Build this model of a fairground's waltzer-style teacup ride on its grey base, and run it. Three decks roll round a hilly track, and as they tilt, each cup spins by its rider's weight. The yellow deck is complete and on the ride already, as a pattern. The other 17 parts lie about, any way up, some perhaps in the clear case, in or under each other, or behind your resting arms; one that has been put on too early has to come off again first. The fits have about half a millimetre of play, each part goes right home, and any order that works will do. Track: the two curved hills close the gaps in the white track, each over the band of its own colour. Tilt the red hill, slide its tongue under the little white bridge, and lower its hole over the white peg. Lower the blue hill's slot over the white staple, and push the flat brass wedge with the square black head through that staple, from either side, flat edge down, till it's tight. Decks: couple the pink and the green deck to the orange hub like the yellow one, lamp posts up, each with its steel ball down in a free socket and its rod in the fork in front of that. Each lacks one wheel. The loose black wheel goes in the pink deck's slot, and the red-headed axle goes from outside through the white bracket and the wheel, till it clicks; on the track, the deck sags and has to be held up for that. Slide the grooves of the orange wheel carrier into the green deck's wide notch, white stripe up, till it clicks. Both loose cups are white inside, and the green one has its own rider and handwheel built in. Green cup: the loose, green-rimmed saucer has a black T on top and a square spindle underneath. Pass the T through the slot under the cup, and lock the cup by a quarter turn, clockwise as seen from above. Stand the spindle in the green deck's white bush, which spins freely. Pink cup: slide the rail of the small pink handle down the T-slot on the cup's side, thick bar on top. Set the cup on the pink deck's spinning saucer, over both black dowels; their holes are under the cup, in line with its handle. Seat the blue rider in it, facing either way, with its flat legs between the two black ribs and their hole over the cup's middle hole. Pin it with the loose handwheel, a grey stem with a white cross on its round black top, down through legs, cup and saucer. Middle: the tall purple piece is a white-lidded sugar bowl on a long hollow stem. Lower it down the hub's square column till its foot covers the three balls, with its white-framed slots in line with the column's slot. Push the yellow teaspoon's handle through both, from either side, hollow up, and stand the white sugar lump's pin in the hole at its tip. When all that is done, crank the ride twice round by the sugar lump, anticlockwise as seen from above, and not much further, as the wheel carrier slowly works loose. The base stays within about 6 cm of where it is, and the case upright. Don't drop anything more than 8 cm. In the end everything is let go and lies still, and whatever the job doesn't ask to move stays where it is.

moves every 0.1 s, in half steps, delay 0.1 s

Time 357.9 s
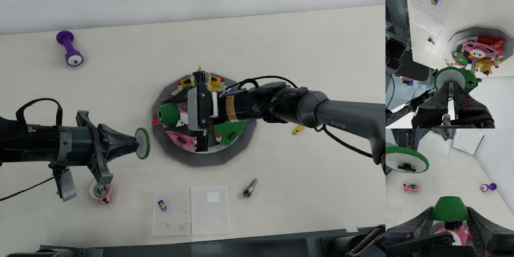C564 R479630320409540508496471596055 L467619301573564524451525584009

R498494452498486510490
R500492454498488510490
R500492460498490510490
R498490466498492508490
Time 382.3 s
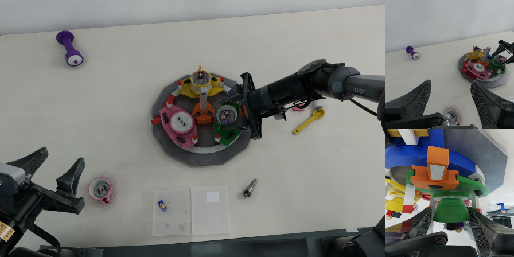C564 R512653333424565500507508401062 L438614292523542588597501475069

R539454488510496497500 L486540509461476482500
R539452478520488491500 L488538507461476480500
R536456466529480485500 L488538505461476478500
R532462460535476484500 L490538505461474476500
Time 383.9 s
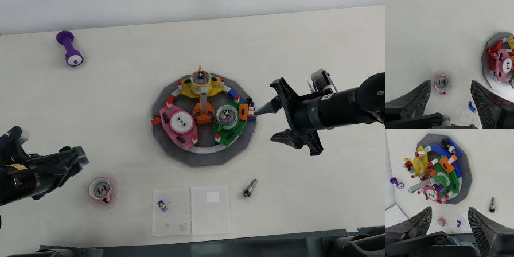C564 R533631317444579524554557438062 L431637294513589543582466546069

R535480482545478476500 L500526492465470476500
R535480482543478474500 L500526492465468476500
R535480484543478474500 L502524492467468476500
R535480484543480474500 L502524492467468476500
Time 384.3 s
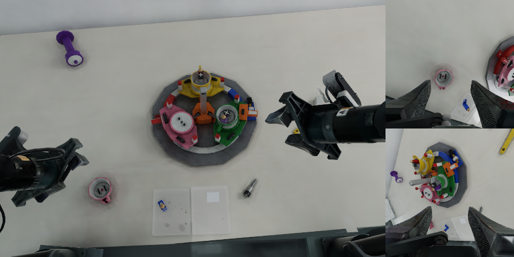C564 R539628313450579535567561458062 L430641294517594529569468565069

R533480486545480474500 L504522492467470476500
R533480488545480474500 L504520492465470476500
R533480488545480472500 L504518492467468476500
R533480490545480472500 L506518492467468474500
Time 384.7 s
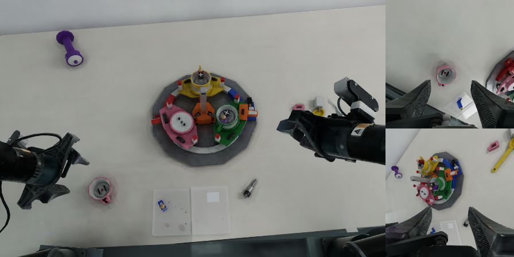C564 R544625309456576547578558478062 L429645293524596516553474581069

R533480490545482472500 L506518492467468474500
R532480492545482472500 L506516492467468474500
R532478492545484472500 L506514494467468474500
R532478492546484470500 L508514494467468474500
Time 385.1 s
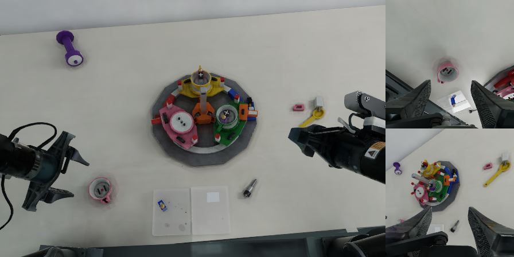C564 R549623306461571559587549498062 L429649293533594505535483592069

R530478492546484470500 L508514494467468474500
R528478493543486472500 L516520495471474477500
R522478495539488474500 L520524495479482481500
R518482499533490480500 L522524497485486485500
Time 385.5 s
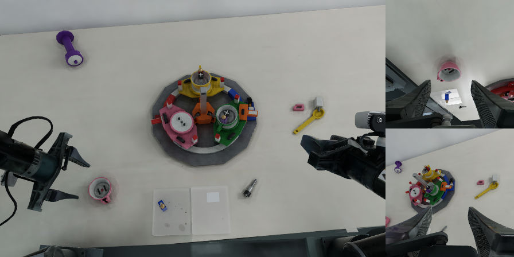C564 R554621304465562571593535515062 L430653292542591496519495598069

R518482499533490480500 L516516497491490490500
R516480499533492480500 L510508495492494492500
R518480499533492480500 L508504494494496494500
R512484501525494487500 L508502494494498494500
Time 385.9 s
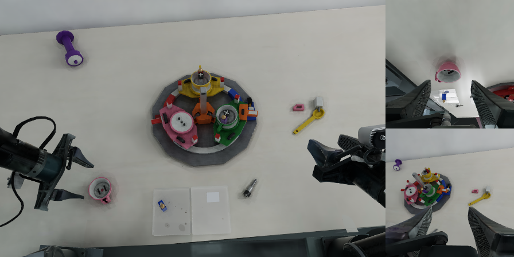C564 R557619302468555577595522524062 L431655293545589495515498599069

R510484500525494485500 L508502494496498494500
R512482501527494483500 L506500494496498494500
R514480499531492482500 L506500494
R510482500525494485500 L506500494
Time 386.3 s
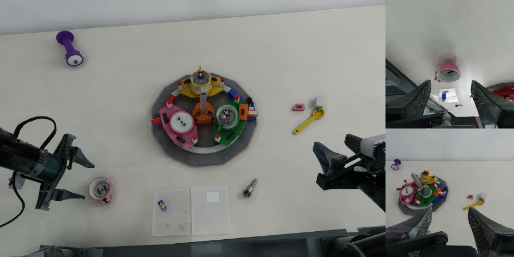C564 R559618301470549582595512528062 L431655293546589494514499599069

R506484502516496491500 L504500494
R502486504512496495500 L502498494
R500486504510498498500
R498488504510498500500
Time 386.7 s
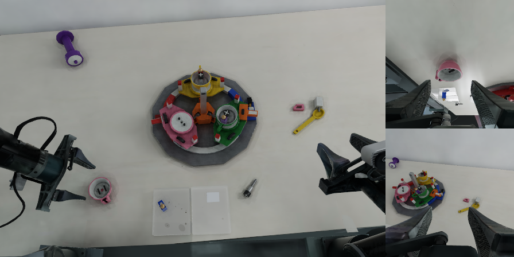C564 R560618301471546584595505530062 L432655292548588493514500599069

R498488504508498500500
R498490504506498500500
R500494502
R500496500
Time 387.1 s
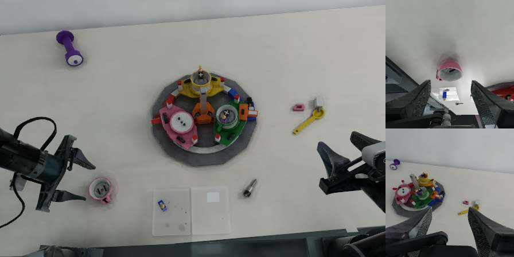C564 R560617302471543585595504531062 L432655292548588493514500599069

hold
hold
hold
hold
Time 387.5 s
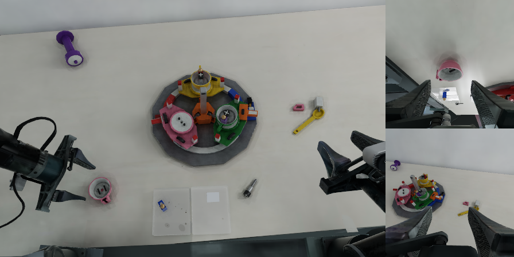C564 R560616302471543586595504531062 L432655292548588493514500599069

L508516498500498500500
L516528495
L516530497502496500500
L514530503
L512528505
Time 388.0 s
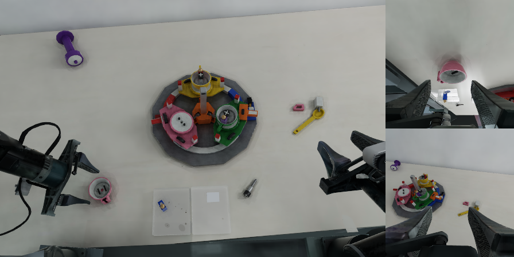C564 R560616302471543586595504531062 L434658290549587493513500599069

L510524506
L508520504
L508520504
L508520504
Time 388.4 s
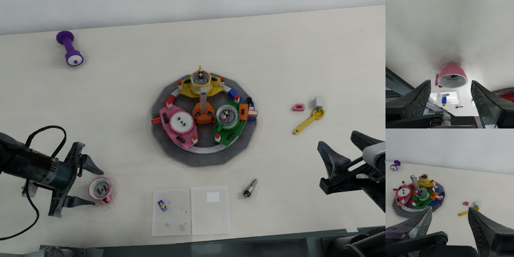C564 R560616302471543586595504531062 L436661290549587494512500599069

L508518504
L508516504
L506516502
L504512502
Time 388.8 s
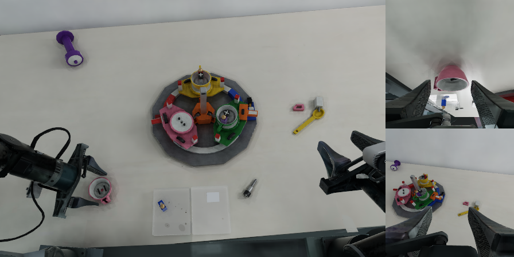C564 R560616302471543586595504531062 L437663290549587494512500599069

L502510502
L502506504
L500506504
L500506502
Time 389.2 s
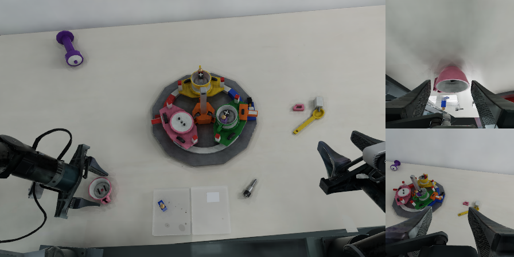C564 R560616302471543586595504531062 L437664290549587495512499599069

L500506504
L500504502
hold
hold
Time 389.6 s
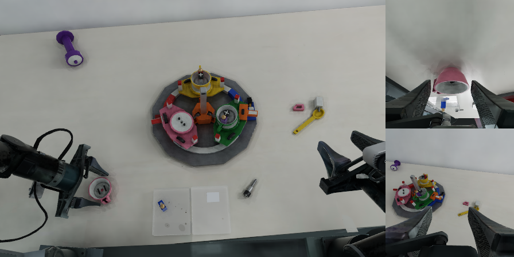C564 R560616302471543586595504531062 L437665291548587495512499599069

L500500500500500500460
L500500500500500500460
L500500500500500500460
L500500500500500500460
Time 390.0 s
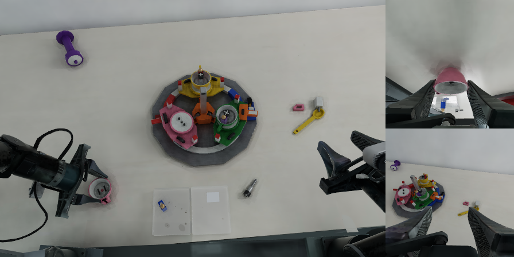C564 R560616302471543586595504531062 L437665291548588495512499599055

L500500500500500500460
hold
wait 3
R502498510488506507462
R501494518477514517462
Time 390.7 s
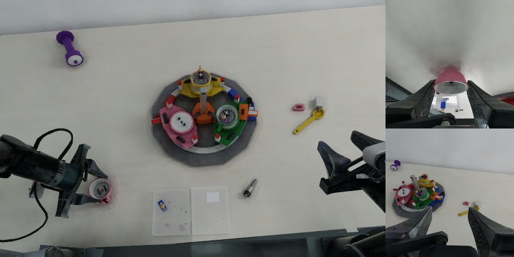C564 R560616302471543585595504531055 L437665291548588495512499599055

R501492526469520522476
R503492530467524524495
R502496532465526526500
R502498534465526524500
